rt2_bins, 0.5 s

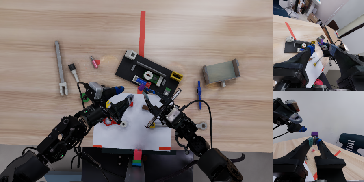R 291 -8 210, 60 73 33, 77 -64 1, 7. L 282 52 247, 58 -77 -27, -50 -60 62, 45. Camera 222 20 1209, 7 0 -100, 4 -100 0

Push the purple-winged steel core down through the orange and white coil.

0 129 131 130 132 127 127 255 128 128 128 128 128 128 133
